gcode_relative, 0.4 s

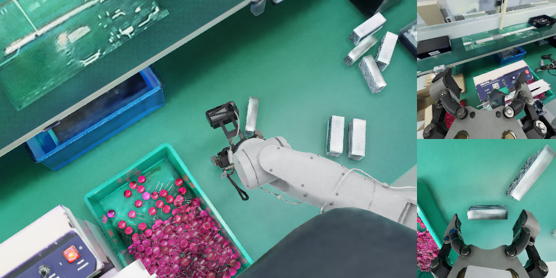R 409 -209 50, 41 -9 -91, -20 -98 1, 119. L 354 453 505, 90 -34 -26, -36 -93 -1, 121. Camera 199 25 1060, 25 -18 -95, -59 -81 0

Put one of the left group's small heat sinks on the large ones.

T1 G91 G1 X0.5 Y-1.1 Z-25.9 A0.0 B0.1 C0.1 S120.6
